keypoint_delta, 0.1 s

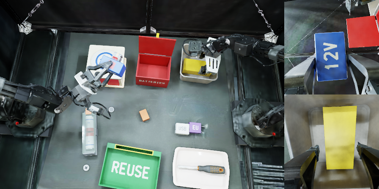R 269 864 412, -24 97 3, 14 1 99, 67. L -92 655 305, 83 -16 54, 9 98 16, 48. Camera 923, 1 95 30, 100 -1 0

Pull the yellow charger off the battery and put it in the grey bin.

R499471503495501501497498510 L471503515495492503500516507
